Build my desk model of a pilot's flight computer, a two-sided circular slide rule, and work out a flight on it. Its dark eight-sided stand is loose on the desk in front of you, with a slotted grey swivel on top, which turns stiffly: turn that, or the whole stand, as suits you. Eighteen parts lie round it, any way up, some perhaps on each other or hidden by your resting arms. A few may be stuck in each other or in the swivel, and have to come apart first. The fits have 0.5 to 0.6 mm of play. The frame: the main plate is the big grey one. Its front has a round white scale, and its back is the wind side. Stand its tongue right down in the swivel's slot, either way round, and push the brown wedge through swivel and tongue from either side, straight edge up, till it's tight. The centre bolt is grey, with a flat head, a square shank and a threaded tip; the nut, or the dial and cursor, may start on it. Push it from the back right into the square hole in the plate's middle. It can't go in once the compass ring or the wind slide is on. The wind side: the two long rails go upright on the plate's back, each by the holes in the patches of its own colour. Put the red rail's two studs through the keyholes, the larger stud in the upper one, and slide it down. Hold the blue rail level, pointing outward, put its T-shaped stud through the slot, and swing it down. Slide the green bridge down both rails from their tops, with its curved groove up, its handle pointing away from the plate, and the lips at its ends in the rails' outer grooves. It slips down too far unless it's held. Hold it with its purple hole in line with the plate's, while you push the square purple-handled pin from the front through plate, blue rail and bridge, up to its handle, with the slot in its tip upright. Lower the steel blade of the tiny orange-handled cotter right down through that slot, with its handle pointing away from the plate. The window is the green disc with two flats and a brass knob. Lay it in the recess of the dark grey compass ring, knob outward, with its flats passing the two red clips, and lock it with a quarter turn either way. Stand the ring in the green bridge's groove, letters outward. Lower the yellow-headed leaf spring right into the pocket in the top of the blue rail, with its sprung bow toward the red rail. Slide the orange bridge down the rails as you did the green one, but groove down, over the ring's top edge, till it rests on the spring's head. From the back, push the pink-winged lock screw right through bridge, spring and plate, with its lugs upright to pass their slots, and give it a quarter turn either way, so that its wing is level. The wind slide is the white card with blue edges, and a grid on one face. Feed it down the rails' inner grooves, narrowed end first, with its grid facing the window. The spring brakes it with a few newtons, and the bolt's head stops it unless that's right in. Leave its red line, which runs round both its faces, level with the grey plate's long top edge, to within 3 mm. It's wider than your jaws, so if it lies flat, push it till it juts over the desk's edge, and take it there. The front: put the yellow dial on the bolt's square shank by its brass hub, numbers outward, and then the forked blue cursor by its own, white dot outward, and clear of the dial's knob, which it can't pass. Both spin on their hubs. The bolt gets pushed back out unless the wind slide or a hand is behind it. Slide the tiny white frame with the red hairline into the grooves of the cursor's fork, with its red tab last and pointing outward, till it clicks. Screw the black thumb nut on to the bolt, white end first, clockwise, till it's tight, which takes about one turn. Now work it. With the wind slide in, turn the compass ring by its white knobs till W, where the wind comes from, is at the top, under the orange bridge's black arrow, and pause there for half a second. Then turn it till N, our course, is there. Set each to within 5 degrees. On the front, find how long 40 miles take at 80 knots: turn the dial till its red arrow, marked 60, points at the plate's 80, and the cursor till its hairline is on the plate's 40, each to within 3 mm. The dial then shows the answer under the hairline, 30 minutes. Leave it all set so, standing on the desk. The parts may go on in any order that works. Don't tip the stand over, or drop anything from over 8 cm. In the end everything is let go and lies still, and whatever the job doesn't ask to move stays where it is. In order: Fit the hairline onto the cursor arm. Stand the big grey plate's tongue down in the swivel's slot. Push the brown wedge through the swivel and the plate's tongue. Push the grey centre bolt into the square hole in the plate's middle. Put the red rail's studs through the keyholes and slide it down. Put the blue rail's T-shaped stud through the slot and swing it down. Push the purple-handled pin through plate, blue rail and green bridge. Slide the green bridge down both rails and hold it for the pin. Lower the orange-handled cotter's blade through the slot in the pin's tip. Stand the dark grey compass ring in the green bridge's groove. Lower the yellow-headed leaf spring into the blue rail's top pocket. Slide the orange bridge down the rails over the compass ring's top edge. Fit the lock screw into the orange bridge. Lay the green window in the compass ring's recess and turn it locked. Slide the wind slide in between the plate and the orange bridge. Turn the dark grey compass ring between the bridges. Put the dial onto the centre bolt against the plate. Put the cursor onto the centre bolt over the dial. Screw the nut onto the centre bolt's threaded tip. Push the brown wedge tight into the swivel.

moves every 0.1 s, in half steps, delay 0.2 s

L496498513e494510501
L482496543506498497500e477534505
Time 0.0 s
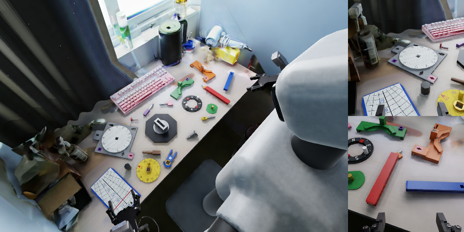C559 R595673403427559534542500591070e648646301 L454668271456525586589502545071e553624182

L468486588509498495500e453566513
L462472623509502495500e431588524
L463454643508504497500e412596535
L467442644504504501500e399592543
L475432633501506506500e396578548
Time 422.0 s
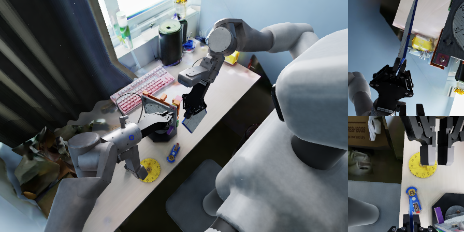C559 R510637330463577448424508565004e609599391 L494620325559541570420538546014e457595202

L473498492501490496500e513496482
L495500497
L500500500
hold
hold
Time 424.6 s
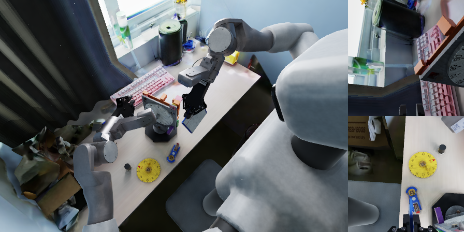C559 R510637330463577448424508565004e609599391 L460643356520535592539583460014e463634215

L538534482488504459500e529532502
L530522485492504471500e521522503
L517512491495502482500e512514500
L508506497497502494500e506506501
hold
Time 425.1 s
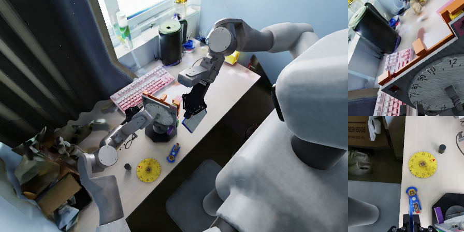C559 R510637330463577448424508565004e609599391 L469652351537535586564558449014e470642216

hold
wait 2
R507484505498502502497e514492500
R524446515497508508497e552478494
R544404522497516519497e597464484
R558382520496520527497e625462467
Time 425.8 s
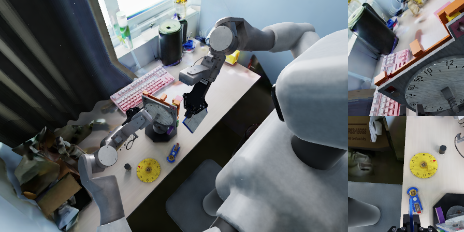C559 R511634330462576447425508566004e612598390 L470653351538535586564557448014e470643217

R564386511498520529497e631470454
R557410502499518522497e610482449
R538444498500512514497e571492461
R514478502501506508497e530498481
R503494504
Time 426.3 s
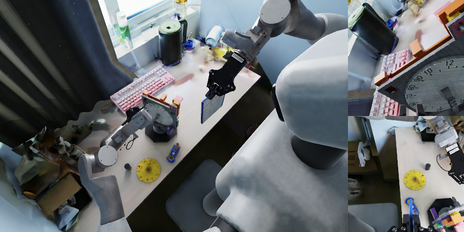C559 R525609332441565451435499576004e637592382 L470653351538535586564557448014e470643217

hold
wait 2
R498500500e498500502
R490496499500502502497e494498503
R478490499499502506497e489498508
R467482499498502510497e483496511
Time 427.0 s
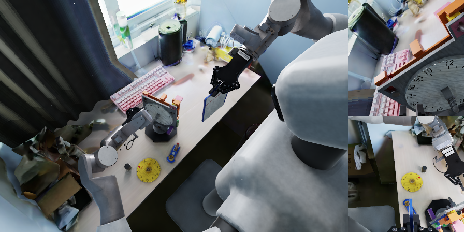C559 R526607332438563453437496578004e640591381 L470653351538535586564557448014e470643217

R459474498498504512497e478494513
R451470499496506515497e472492514
R443464498494508515497e468490517
R437462501492512515497e462488518
R434456502492512517497e460486518
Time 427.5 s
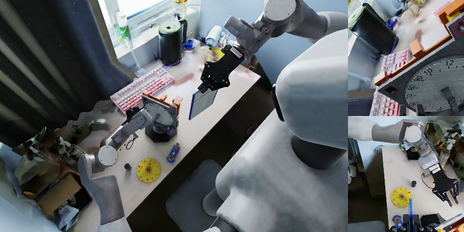C559 R516601332430555454441492580004e636590383 L470653351538535586564557448014e470643217

R432456502492514517497e456484517
R428458507490518516497e452482517
R428460509488520514497e450478516
R427464515487524510497e447476514
R430470518489526508497e445474512
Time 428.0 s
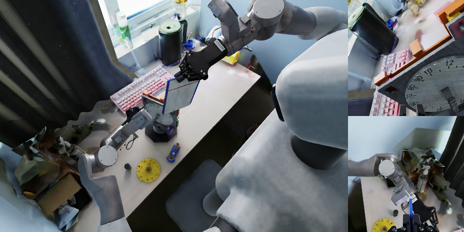C559 R498590334416539462455492589004e625586387 L470653351538535586564557448014e470643217

R433476524489528506497e447474508
R439486527488530504497e448472506
R444494533490532499497e448470502
R451506536491532495497e447470500
R457512539493534495497e449470497
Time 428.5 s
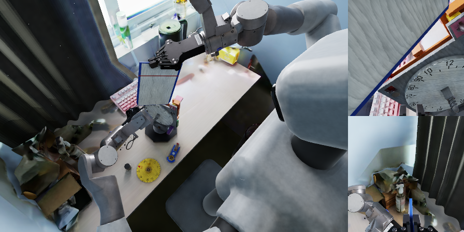C559 R481584341406531482481501598004e612580390 L470653351538535586564557448014e470643217

R466520541495536491497e451470495
R476526540494534489497e452470493
R484528539496534488497e456472490
R492532540500532488497e460472490
R499530535500530488497e464474489
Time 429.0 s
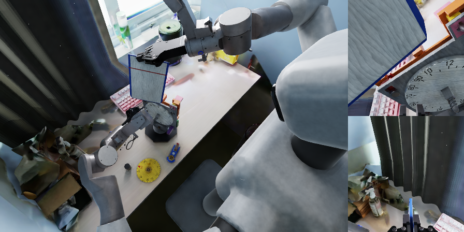C559 R472589352408537511515508599004e600573389 L470653351538535586564557448014e470643217

R505530534500528488497e468478489
R508526527502524488497e470480488
R510522525502522490497e474482490
R509516519503518492497e480484491
R508512515503512493497e487488494
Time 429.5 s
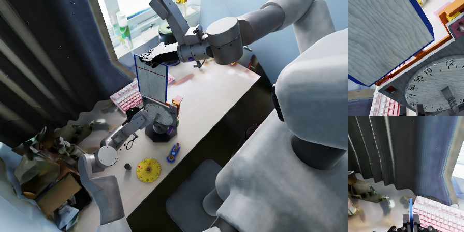C559 R473597362419547534541505591004e592568386 L470653351538535586564557448014e470643217

R505506507501506496497e493494495
R503502504e496496499
hold
hold
hold
